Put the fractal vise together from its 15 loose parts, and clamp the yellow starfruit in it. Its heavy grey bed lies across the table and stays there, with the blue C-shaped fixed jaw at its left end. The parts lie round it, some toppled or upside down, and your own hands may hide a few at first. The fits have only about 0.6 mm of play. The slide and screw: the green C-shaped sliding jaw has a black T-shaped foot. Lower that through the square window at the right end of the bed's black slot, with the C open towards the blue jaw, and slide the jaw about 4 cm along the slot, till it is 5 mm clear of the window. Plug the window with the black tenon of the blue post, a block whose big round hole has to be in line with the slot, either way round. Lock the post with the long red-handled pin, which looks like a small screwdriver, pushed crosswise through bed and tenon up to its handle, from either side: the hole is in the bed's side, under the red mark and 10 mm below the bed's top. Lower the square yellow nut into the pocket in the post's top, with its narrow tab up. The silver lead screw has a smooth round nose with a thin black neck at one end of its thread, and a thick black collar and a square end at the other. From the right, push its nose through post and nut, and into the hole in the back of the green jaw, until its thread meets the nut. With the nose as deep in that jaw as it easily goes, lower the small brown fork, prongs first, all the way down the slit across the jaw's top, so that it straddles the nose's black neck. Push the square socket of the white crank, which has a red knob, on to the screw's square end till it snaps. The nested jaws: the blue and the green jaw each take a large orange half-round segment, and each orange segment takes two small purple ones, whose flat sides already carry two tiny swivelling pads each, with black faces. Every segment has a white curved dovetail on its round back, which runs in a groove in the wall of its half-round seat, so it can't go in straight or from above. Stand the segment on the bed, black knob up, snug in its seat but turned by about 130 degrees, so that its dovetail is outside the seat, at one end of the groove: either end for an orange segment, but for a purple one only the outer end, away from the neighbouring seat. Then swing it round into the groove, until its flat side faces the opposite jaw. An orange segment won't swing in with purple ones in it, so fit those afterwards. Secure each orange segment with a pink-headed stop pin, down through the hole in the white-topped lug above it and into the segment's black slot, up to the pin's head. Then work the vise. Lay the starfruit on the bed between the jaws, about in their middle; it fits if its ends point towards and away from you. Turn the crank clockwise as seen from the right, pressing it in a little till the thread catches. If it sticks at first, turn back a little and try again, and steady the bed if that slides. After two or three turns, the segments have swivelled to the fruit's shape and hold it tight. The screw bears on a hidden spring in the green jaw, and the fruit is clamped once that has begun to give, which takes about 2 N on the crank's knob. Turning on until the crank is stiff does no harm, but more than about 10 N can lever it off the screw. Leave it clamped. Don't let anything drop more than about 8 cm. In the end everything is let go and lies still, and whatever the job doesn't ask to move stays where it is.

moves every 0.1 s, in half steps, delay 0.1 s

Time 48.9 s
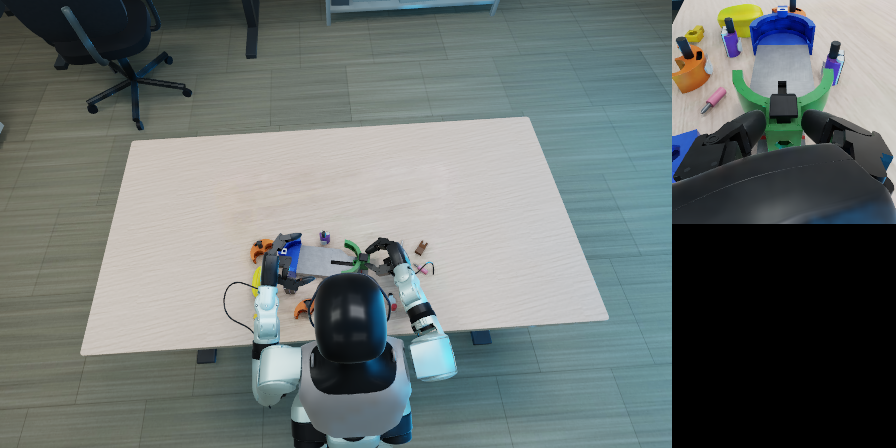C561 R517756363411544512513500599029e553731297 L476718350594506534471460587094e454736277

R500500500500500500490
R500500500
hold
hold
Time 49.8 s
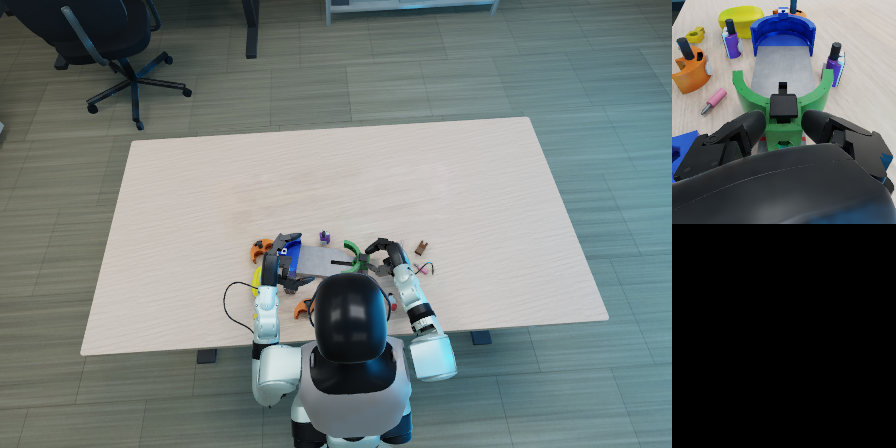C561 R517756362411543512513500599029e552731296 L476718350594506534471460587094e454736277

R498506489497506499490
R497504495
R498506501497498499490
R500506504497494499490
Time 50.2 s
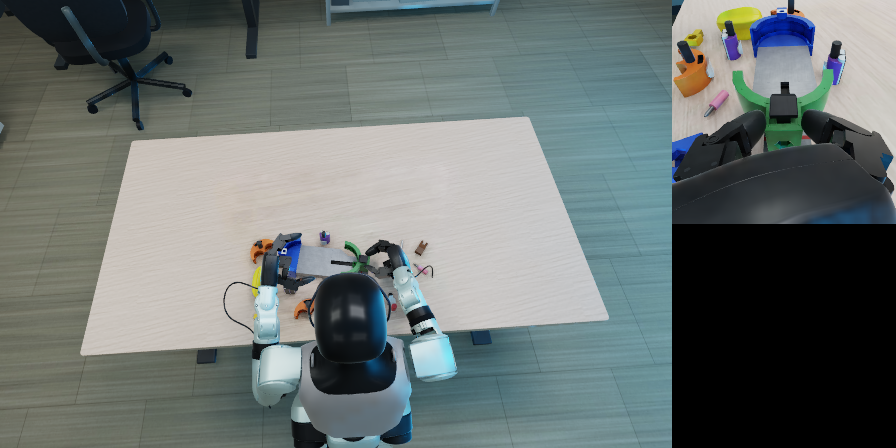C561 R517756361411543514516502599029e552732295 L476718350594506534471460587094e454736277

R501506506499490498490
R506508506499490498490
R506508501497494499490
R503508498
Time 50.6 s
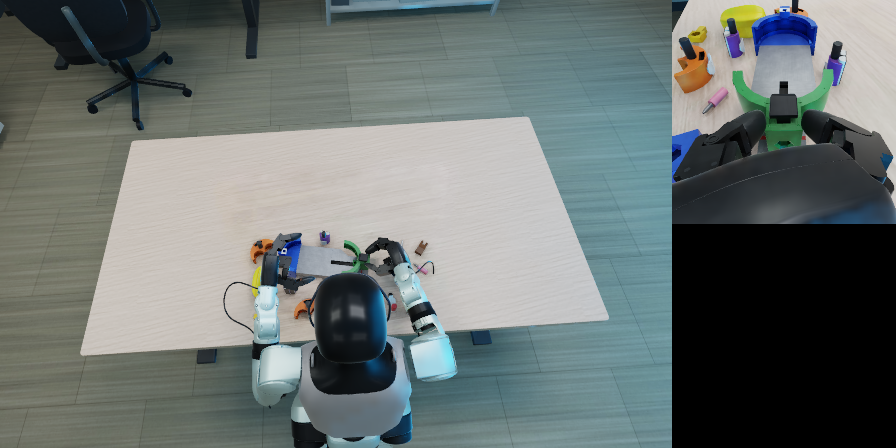C561 R518756363411544510511501599029e553731297 L476718350594506534471460587094e454736277

R502506492497502499490
R501506490497506499490
R499506491497506499490
R499506494
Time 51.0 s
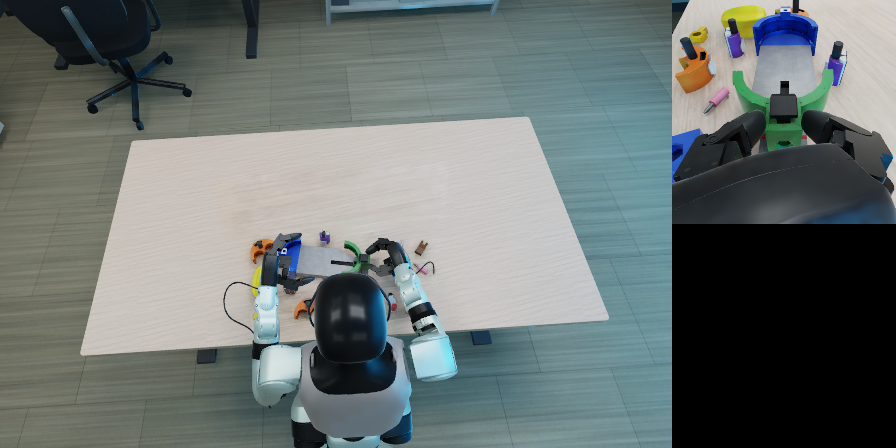C561 R518756362411543510512501599029e553731297 L476718350594506534471460587094e454736277

R500506496
R500506496
R500506496
R500506496
R500506496
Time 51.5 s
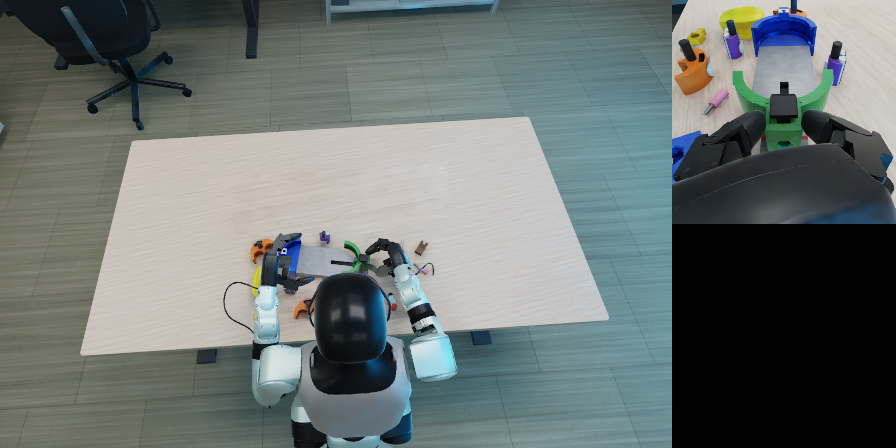C561 R517756362411543511513502599029e553731296 L476718350594506534471460587094e454736277

R500506496
R501506497
R501504497
R501504497
R501504497
R501504497
R502504499
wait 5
R501504497
R502506496
R504504500500496500490
R506504506499492498490
R506504506497494499490
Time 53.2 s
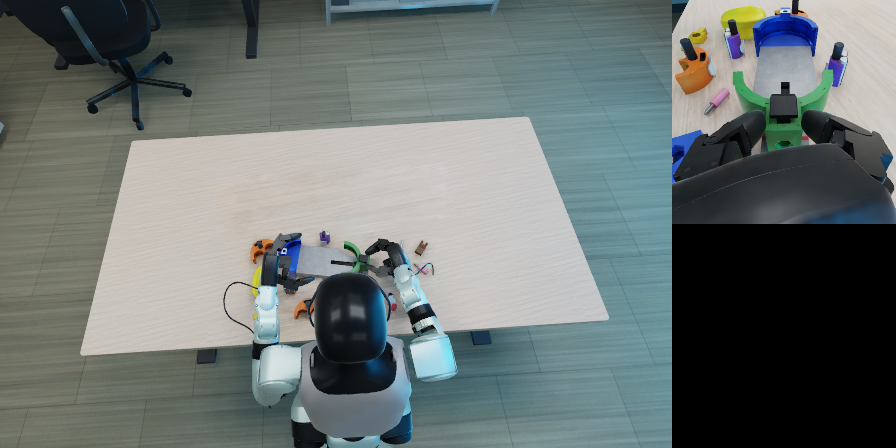C561 R517756362410543510511501599029e553731296 L476718350594506534471460587094e454736277

R506504506
R501502502498506501490
R500502500500510500490
R498502497500514500490
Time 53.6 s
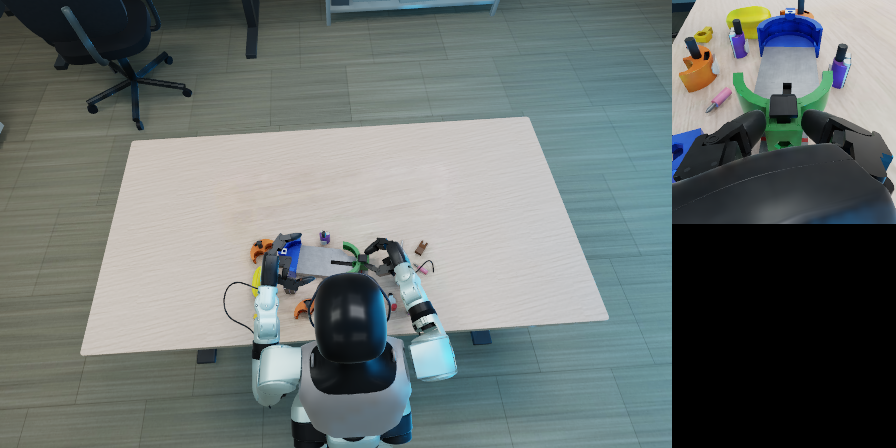C561 R517756362410543508509501600029e553731297 L476718350594506534471460587094e454736277

R497502492499514498490
R499504491499510498490
R499504491
R504502500499498498490
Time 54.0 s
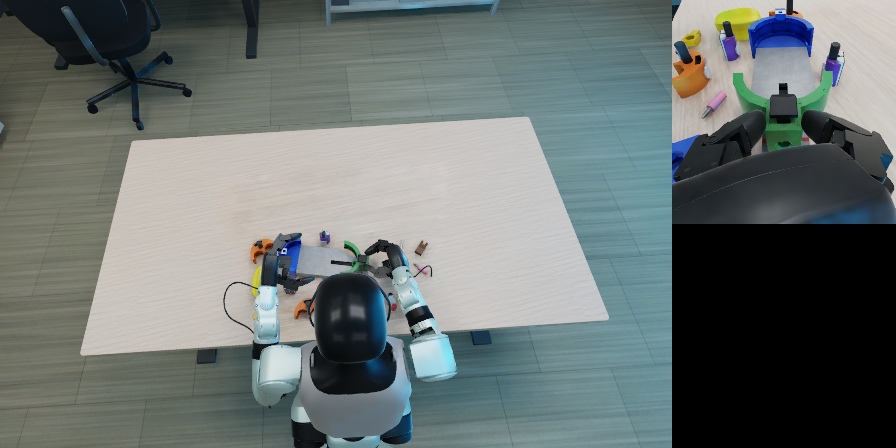C561 R517756361411543515517501599029e552732295 L476718350594506534471460587094e454736277

R506502506497492499490
R506502506497492499490
R507504503
R506502501
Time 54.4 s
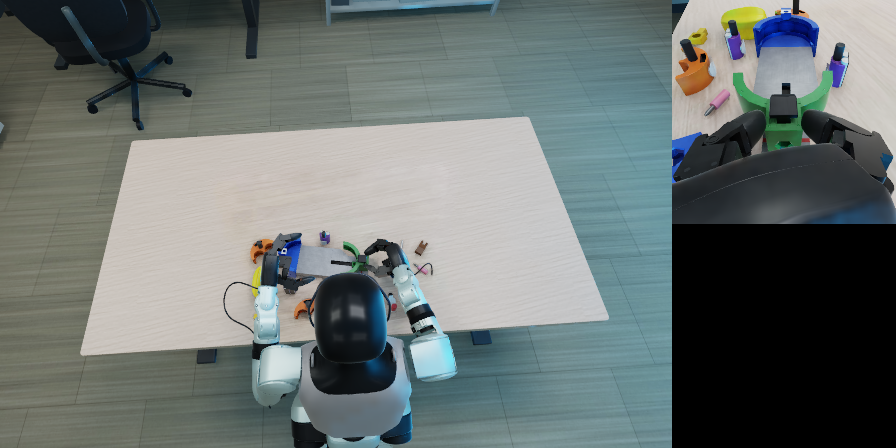C561 R517756361410543511512501599029e552731296 L476718350594506534471460587094e454736277

R504502500
R504502500
R504502500
R504502500
R504502500
R504504502
R505504504
R507506500499508498490
R507506496499514498490
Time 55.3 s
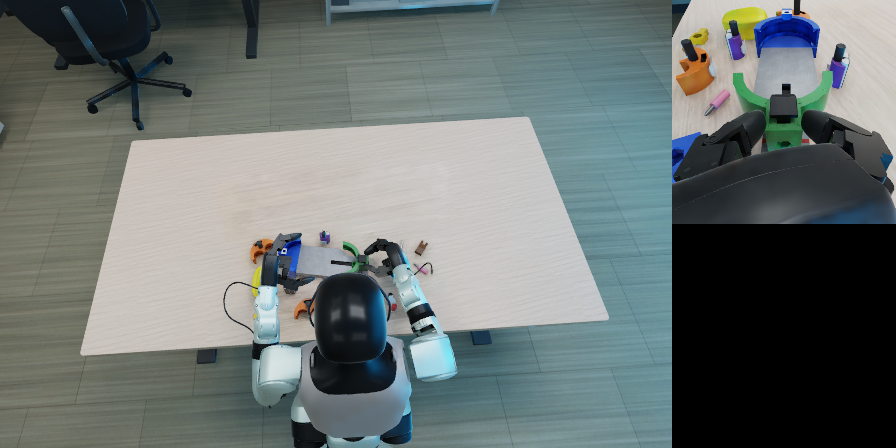C561 R517756362410543510512501599029e552731296 L476718350594506534471460587094e454736277

R507506493499512498490
R506506494497506499490
R505506497497498499490
R503504501497492499490
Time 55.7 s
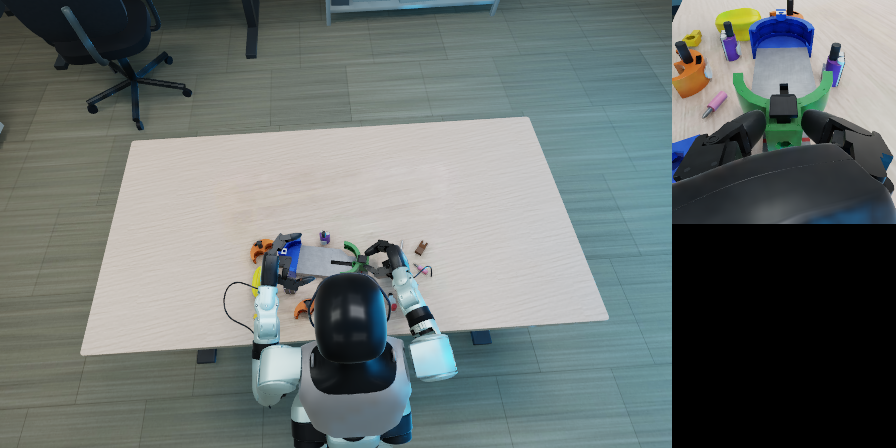C561 R517756361411542515516500599029e552732295 L476718350594506534471460587094e454736277

R503504505497488499490
R503504508497486499490
R503504508499492498490
R504504507
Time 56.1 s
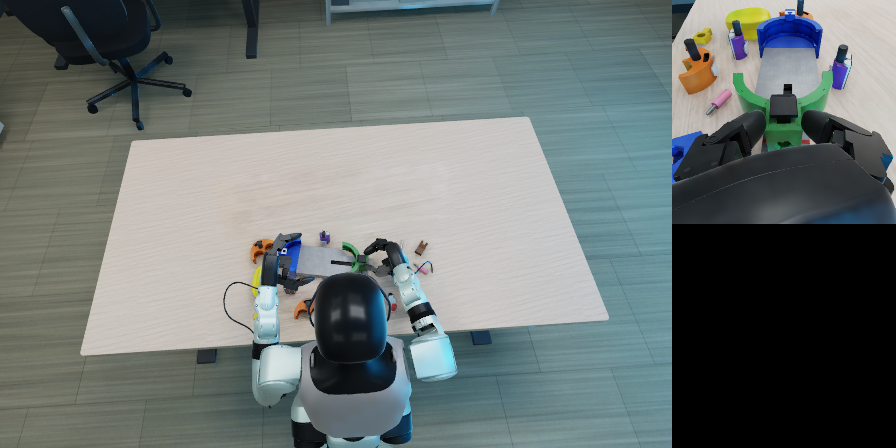C561 R516756362410543507509501600029e553731297 L476718350594506534471460587094e454736277

R507504500499508498490
R510506496499514498490
R508504497499512498490
R505504497497506499490
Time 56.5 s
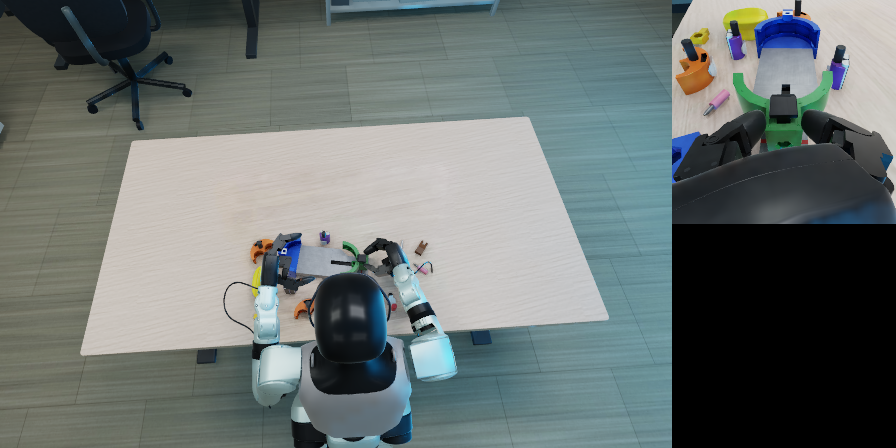C561 R516756362410542510511500599029e553731297 L476718350594506534471460587094e454736277

R506504499
R506504499
R506504499
R506504499
R506504499
R504504500
R507504500
R511502503
R507502507499496498490
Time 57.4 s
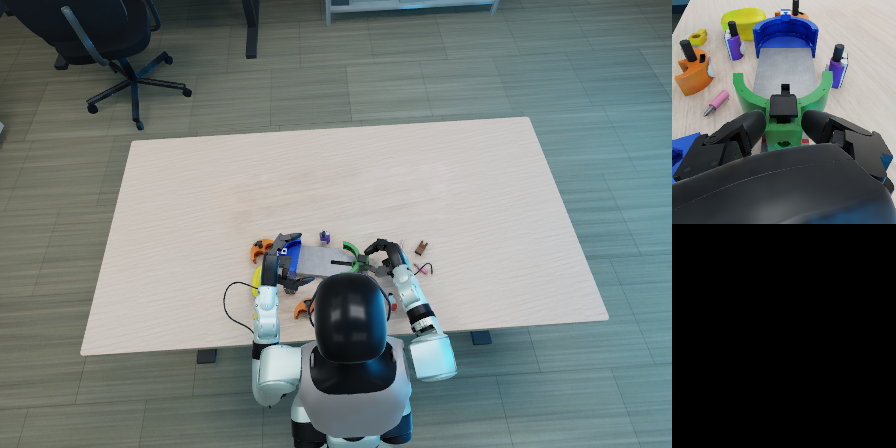C561 R517756362410542511512501599029e552731297 L476718350594506534471460587094e454736277

R505504511499492498490
R504506510499492498490
R501504506
R503504501
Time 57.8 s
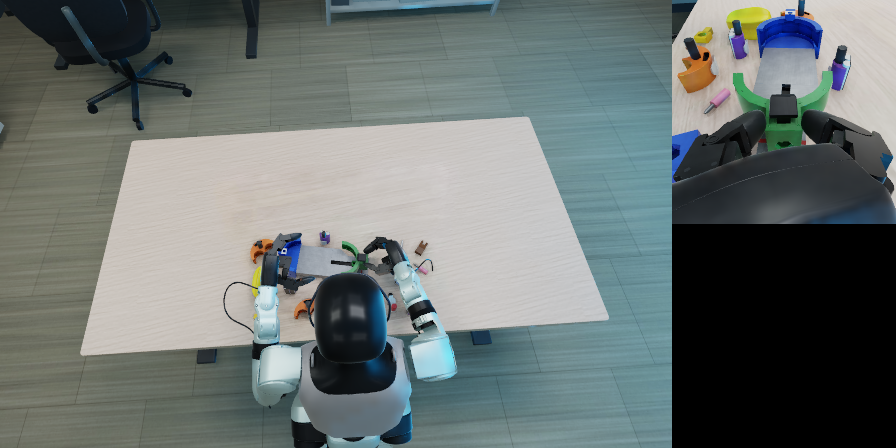C561 R516756363410543506507501600029e553731298 L476718350594506534471460587094e454736277

R501504497499506498490
R503504493499510498490
R505504490499514498490
R506504487499514498490
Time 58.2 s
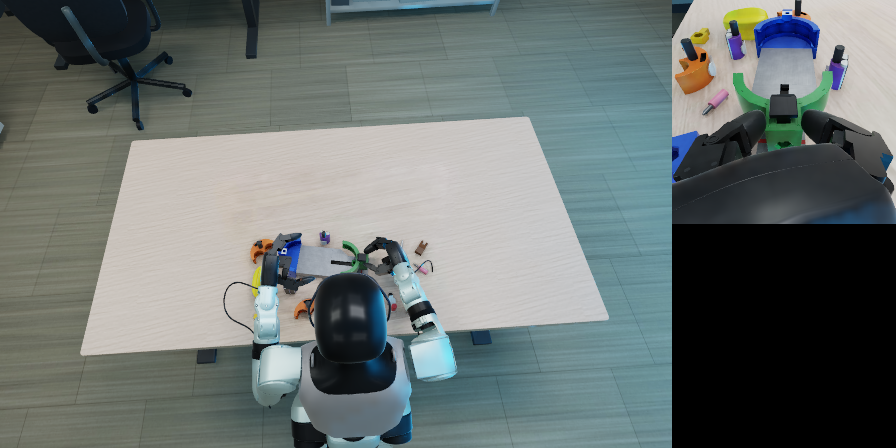C561 R517756362410542509511500599029e553731297 L476718350594506534471460587094e454736277

R508504486499516498490
R508504490497512499490
R510502494497510499490
R509504499496504498490
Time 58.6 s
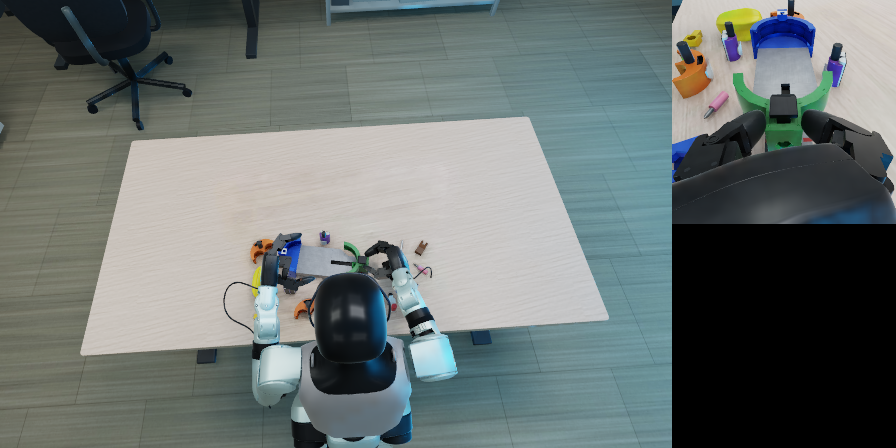C561 R517756360411542515517500599029e552732294 L476718350594506534471460587094e454736277

R509504504499500498490
R507504507499494498490
R502504511499490498490
R504504510
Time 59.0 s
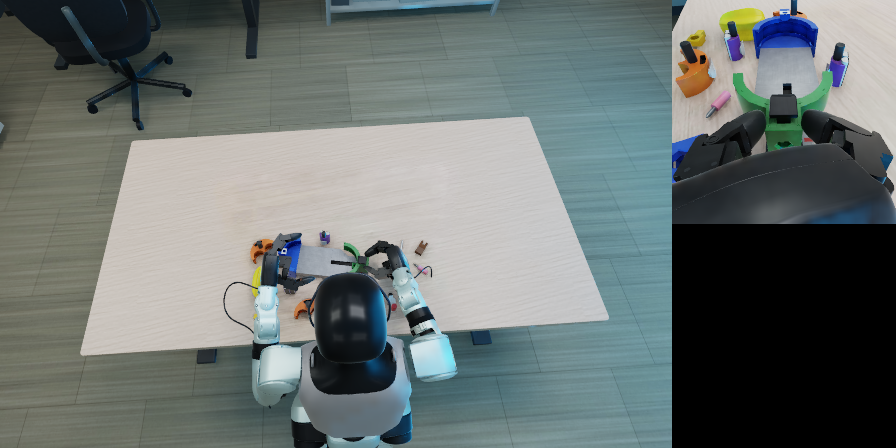C561 R517756361410543512514501599029e552732295 L476718350594506534471460587094e454736277

R505504504
R506504501
R506504501
R506504501
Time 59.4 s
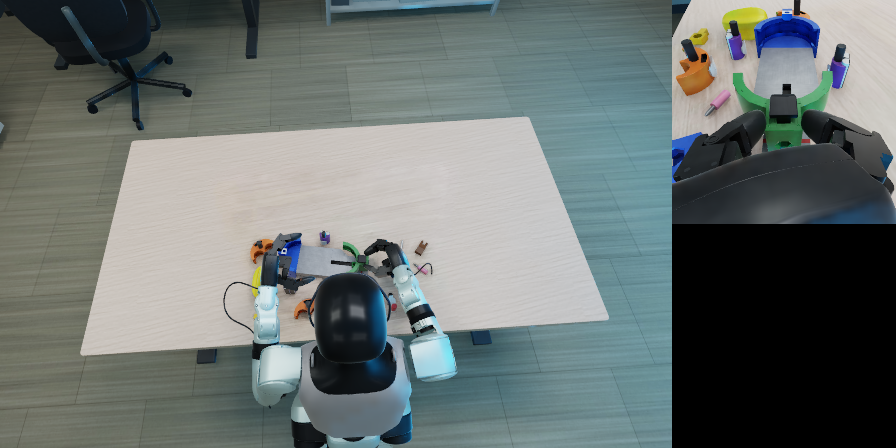C561 R516756361410543510512501599029e552731296 L476718350594506534471460587094e454736277

R506504501
R506504501
R506504501
R504502500
R502502496
R501502494499508498490
R500502493499514498490
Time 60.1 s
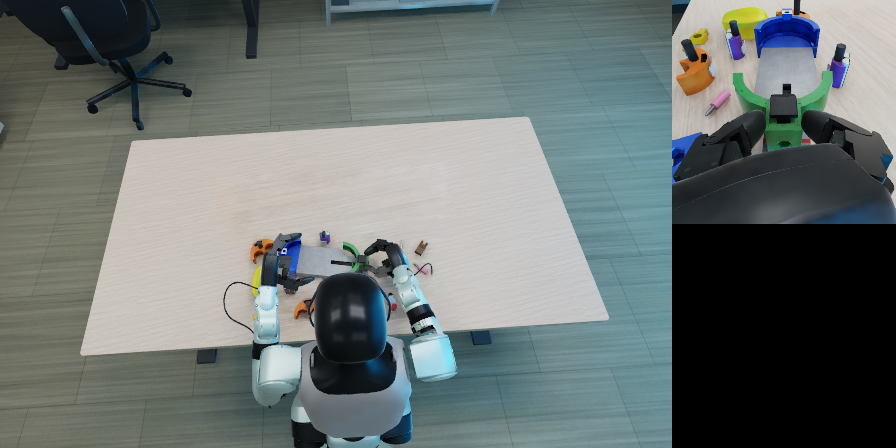C561 R517756361410543511513501599029e552732296 L476718350594506534471460587094e454736277

R500500496499514498490
R502500499499510498490
R505502504499502498490
R506502506
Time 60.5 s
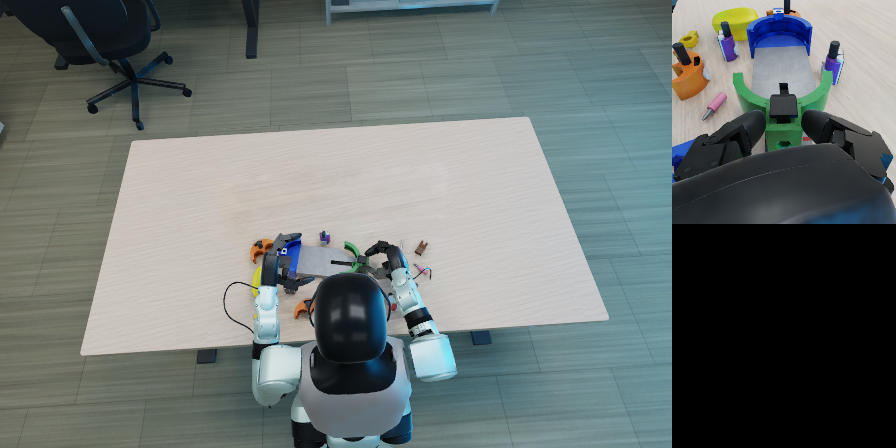C561 R516756361411543517519501598029e551732294 L476718350594506534471460587094e454736277

R507504507500492500490
R511506510498488501490
R512504512498486501490
R511504510497488499490
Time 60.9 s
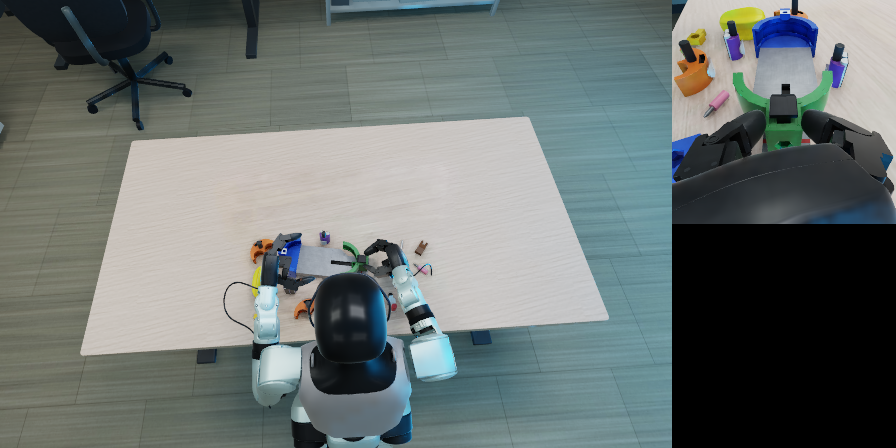C561 R516756362410543510512501599029e552731296 L476718350594506534471460587094e454736277

R511504507499492498490
R509504504499494498490
R506504499499500498490
R505502497499506498490
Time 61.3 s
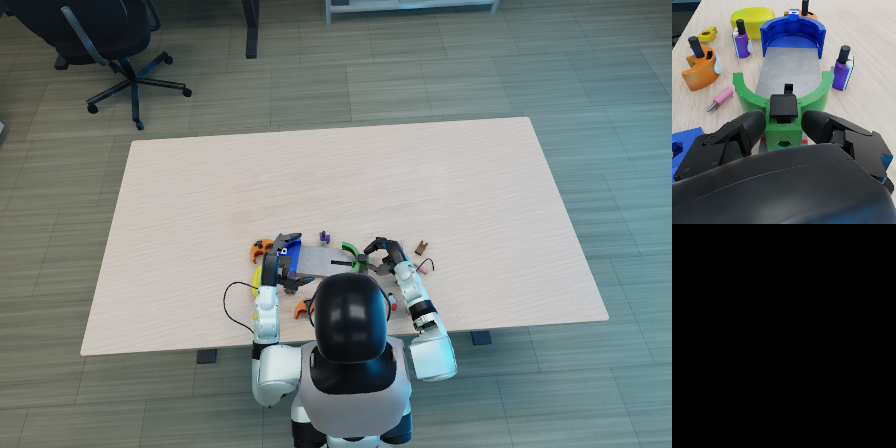C561 R517756362410543504505501600029e553731298 L476718350594506534471460587094e454736277

R504502495499512498490
R502502496499516498490
R502502496499512498490
R502502499497506499490
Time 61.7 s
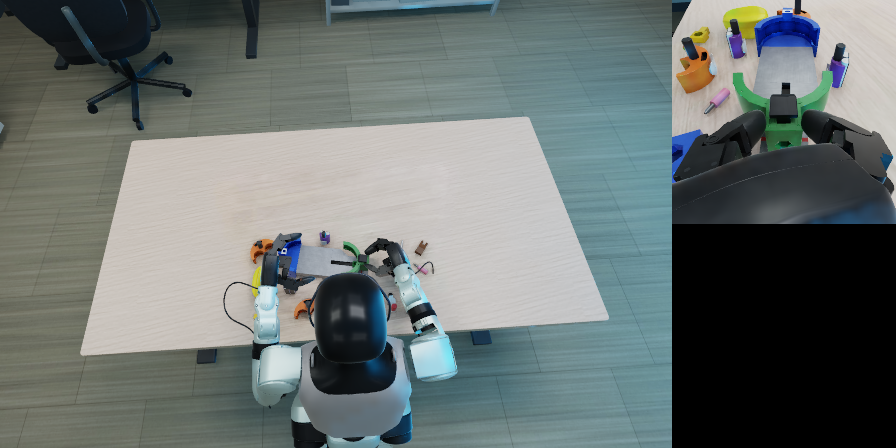C561 R517756362410543510512501599029e553731297 L476718350594506534471460587094e454736277

R503502501
R503502501
hold
R503502501
hold
R503502501
R498504501
R494504501
R498504504500494500490
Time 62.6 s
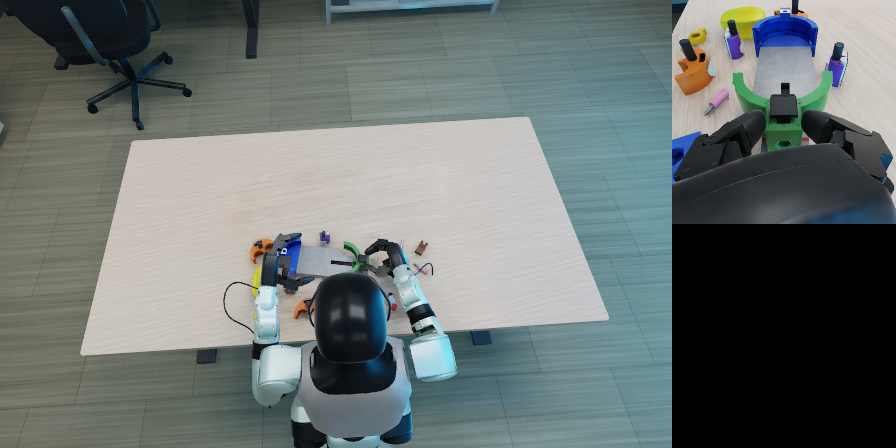C561 R517756362410543511513501599029e553731296 L476718350594506534471460587094e454736277

R500504504500488500490
R505504504499488498490
R511506503497492499490
R512504500497500499490
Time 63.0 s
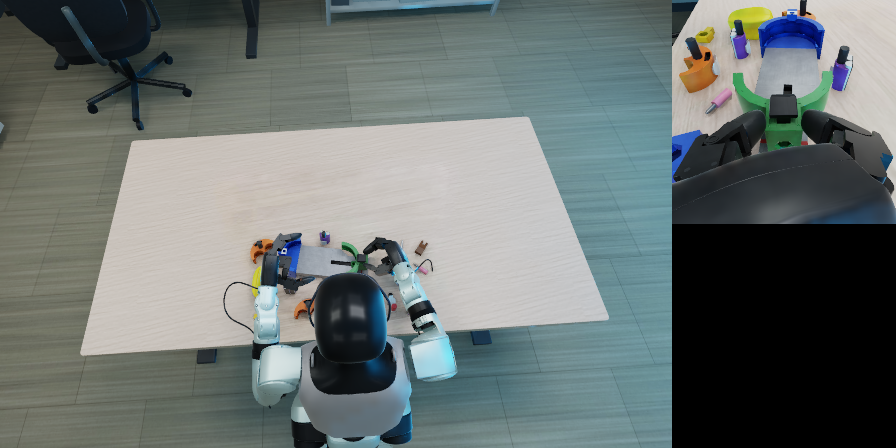C561 R516756362410543505506501600029e553731298 L476718350594506534471460587094e454736277

R515504498497504499490
R514504496499512498490
R516502495499518498490
R511502495499522498490
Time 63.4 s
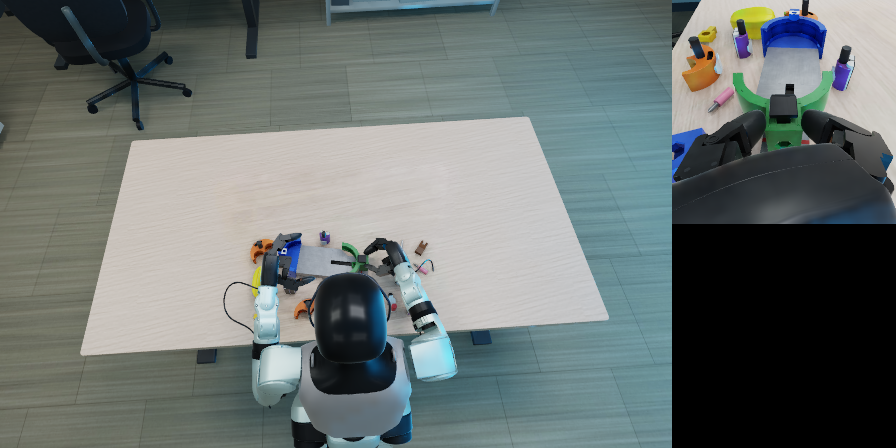C561 R517756362410543507508501600029e553731297 L476718350594506534471460587094e454736277

R507502496499522498490
R502502499499518498490
R499502498499512498490
R496502500499504498490
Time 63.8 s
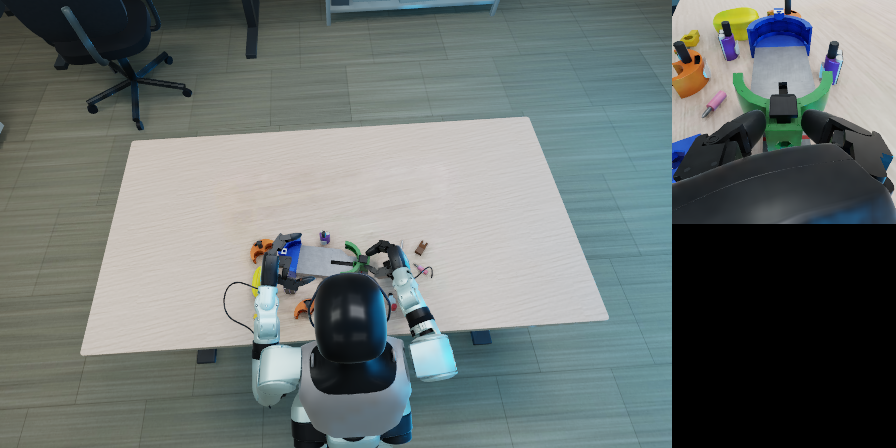C561 R517756361411543517519501598029e552732294 L476718350594506534471460587094e454736277

R494504501499498498490
R499504503499490498490
R505504504497486499490
R507504503497490499490
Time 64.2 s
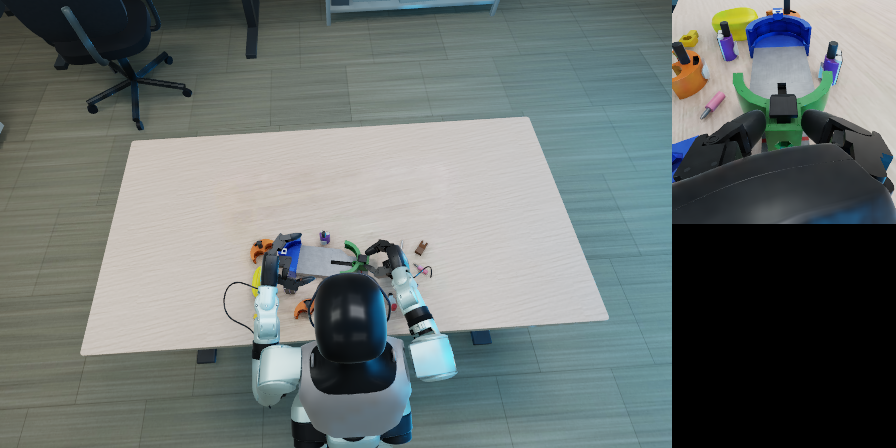C561 R517756362411543515517501599029e551732295 L476718350594506534471460587094e454736277

R506504501
R504504500
R504504500
R504504500
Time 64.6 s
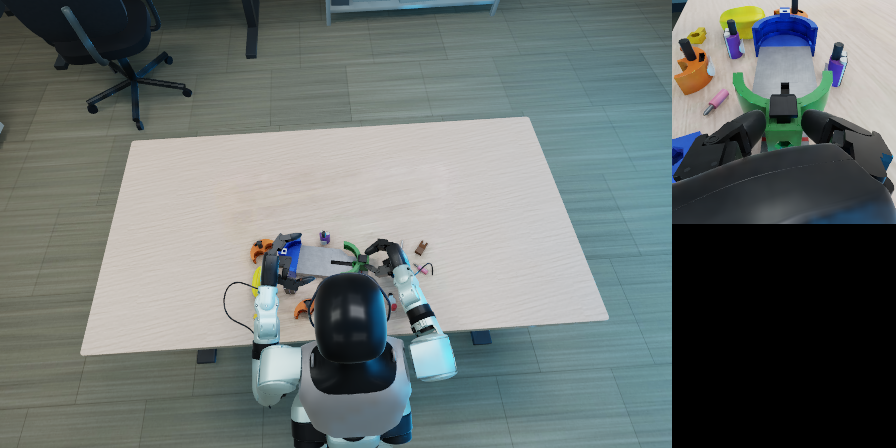C561 R517756362411543511513501599029e552731296 L476718350594506534471460587094e454736277

R504504500
R503504501
R503504501
R504500500
R502498499
R502490499
R500482500500500500490
R500482500
R498480501
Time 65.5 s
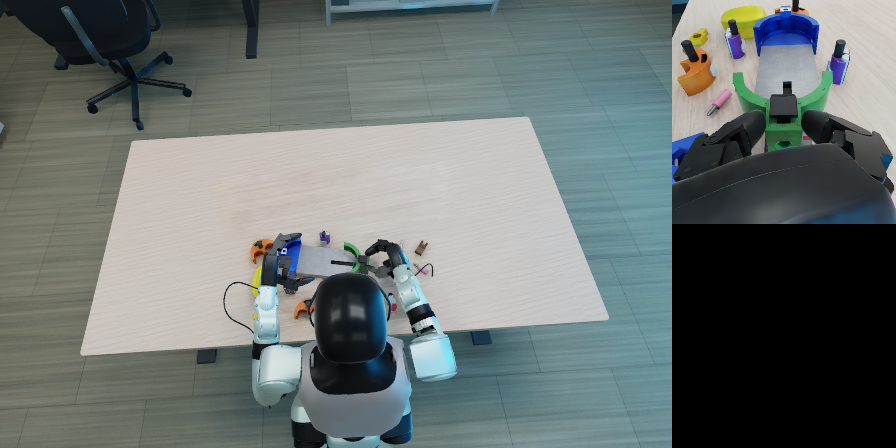C561 R517756361411544510513504599029e553731296 L476718350594506534471460587094e454736277

R498482504506500501490
R497482507508498502490
R496482509508498502490
R496482509508498502490
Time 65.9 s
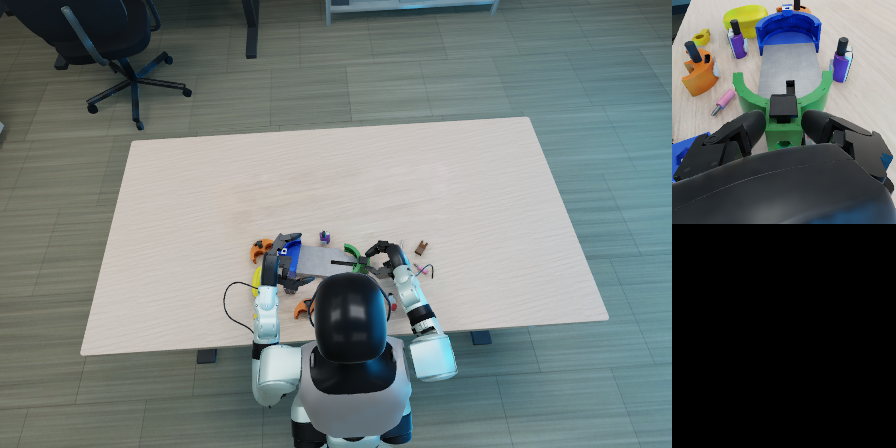C561 R517756360411545510514505599029e553731296 L476718350594506534471460587094e454736277

R498482508508500502490
R498484508508500502490
R497486507507500503490
R499490506
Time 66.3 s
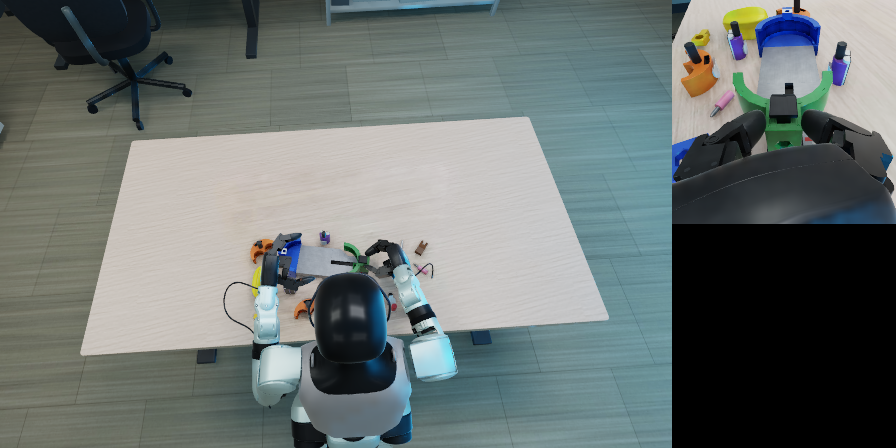C561 R517755361411545510513503599029e553731296 L476718350594506534471460587094e454736277

R500494504
R501496502
hold
hold
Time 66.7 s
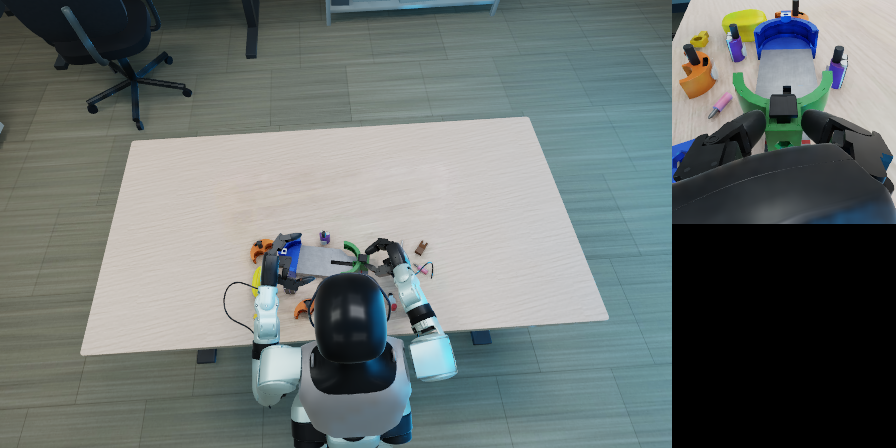C561 R517754361411544511513502599029e553731296 L476718350594506534471460587094e454736277

hold
hold
R501502502496502505490
R500504504492502510490
R499512503491502508490
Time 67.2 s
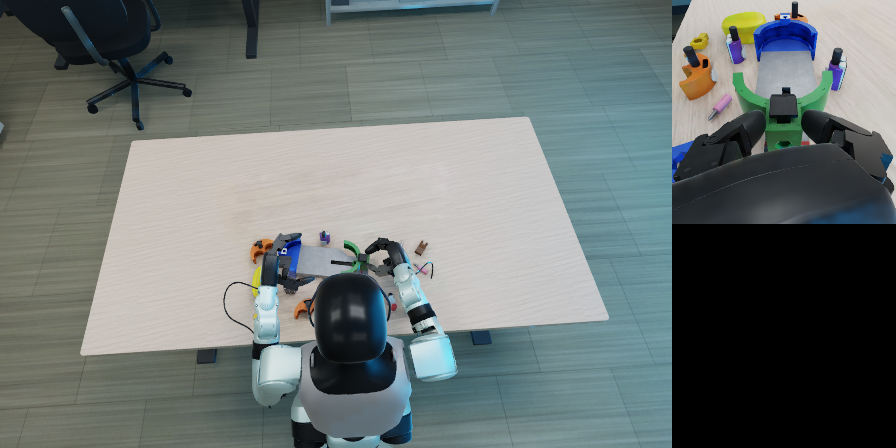C561 R517754361410543511514503599029e553731296 L476718350594506534471460587094e454736277

R498518501493502507490
R497514499
R497510499
R497508499
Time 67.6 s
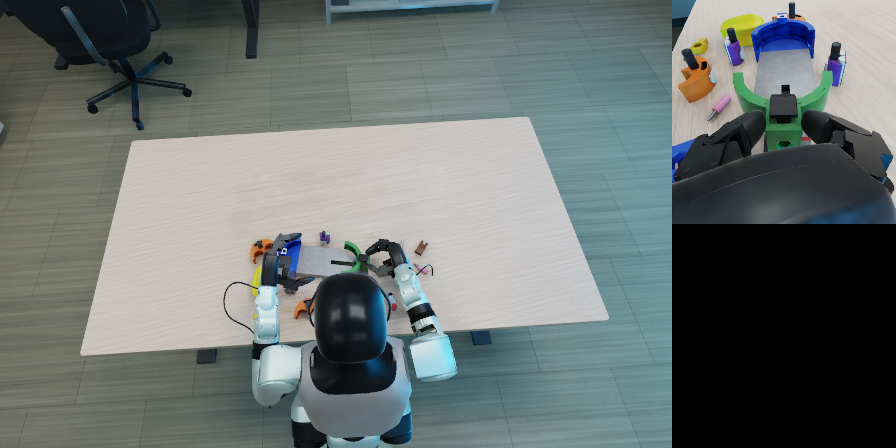C561 R517756362409540511515507599029e552731296 L476718350594506534471460587094e454736277

R497510499
R497512499
R498516497
R498520497
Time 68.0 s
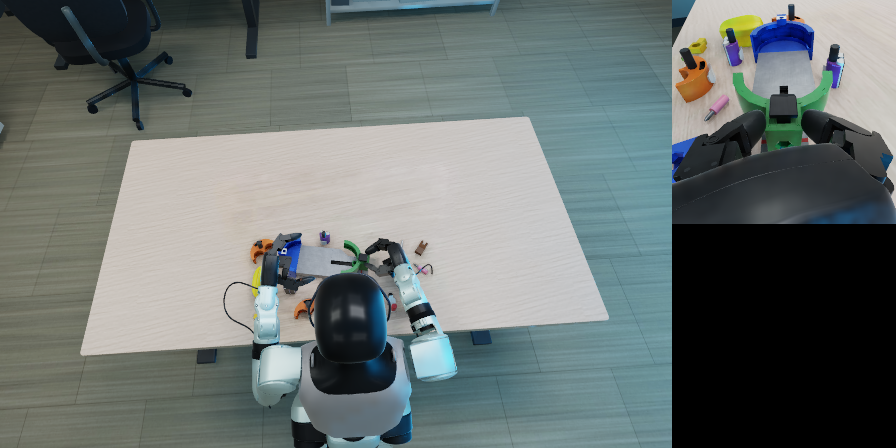C561 R517756362409539511514505599029e552731297 L476718350594506534471460587094e454736277

R500500500500500500490
R500500500
hold
hold
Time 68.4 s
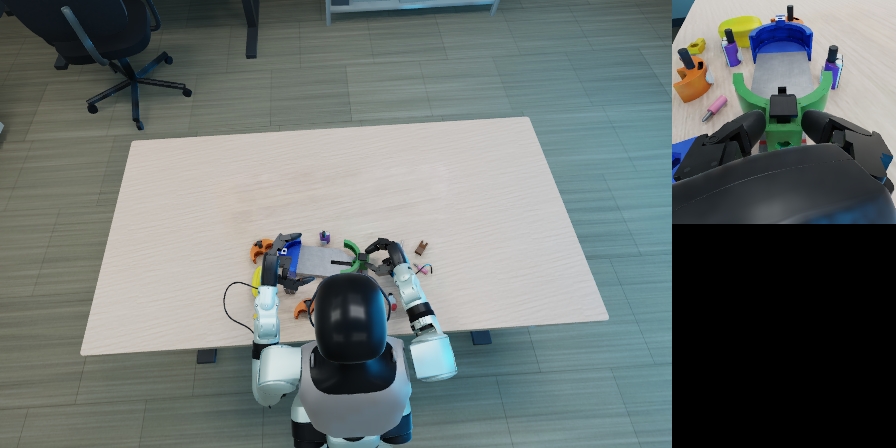C561 R517756363409539512515504599029e552731297 L476718350594506534471460587094e454736277

hold
R500506493
R502508487494500499490
R499508487494502499490
R497506488494506499490
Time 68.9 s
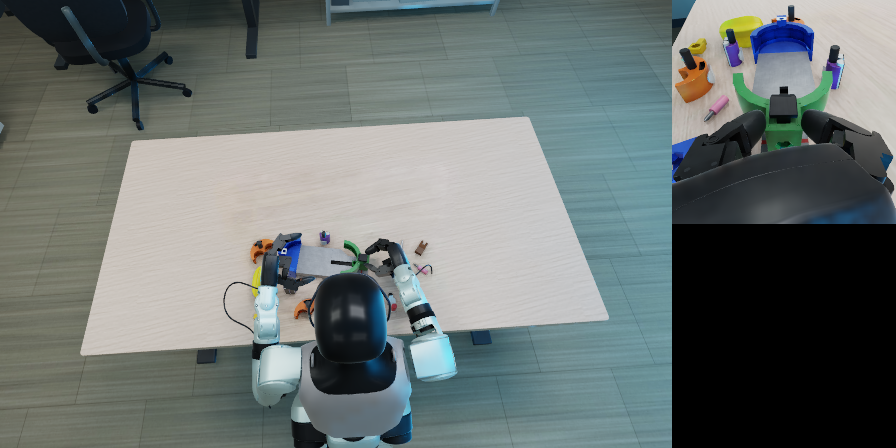C561 R517756362409539512515505599029e552732296 L476718350594506534471460587094e454736277

R496506490497506499490
R494506494
R497506499499496498490
R499506506498492497490
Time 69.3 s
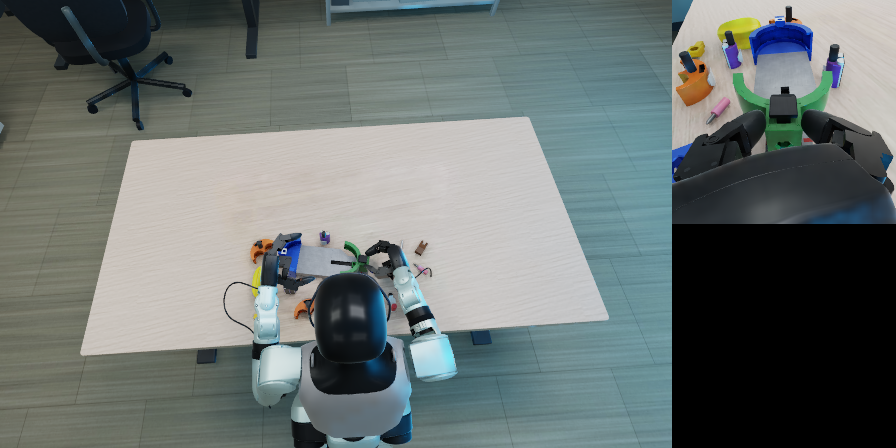C561 R517756361409539514518506598029e552732295 L476718350594506534471460587094e454736277

R501506506496490498490
R503508505497490499490
R503508501497492499490
R502508499
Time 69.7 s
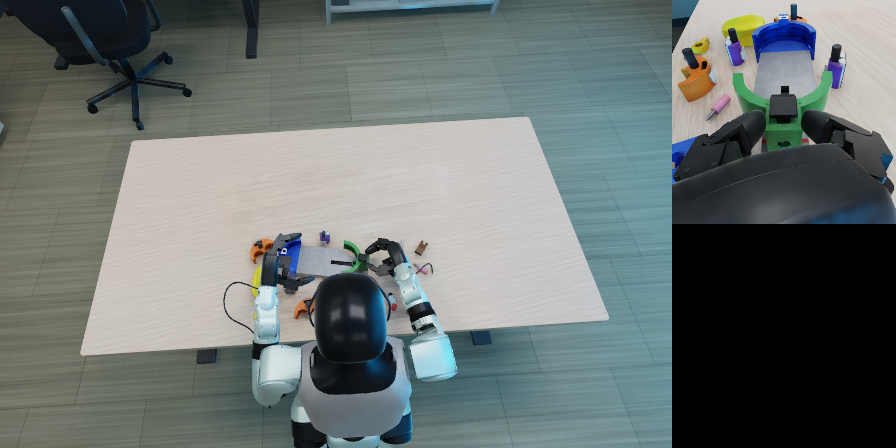C561 R517756362409540509512505599029e552731297 L476718350594506534471460587094e454736277

R501508494497502499490
R499506491497508499490
R499506491497506499490
R499506494
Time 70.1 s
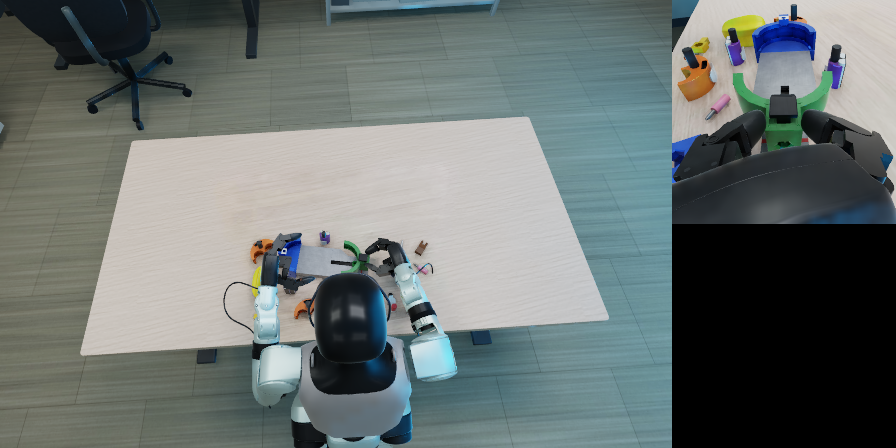C561 R517756362409539510513505599029e552731297 L476718350594506534471460587094e454736277

R498506497
R498506497
R498506497
R498506497
R498506497
R500506496
R501506497
R501504497
R501504497
R501504497
R501504497
R502504499
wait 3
R501504497
R501504494
R504504500500496500490
R505502504499492498490
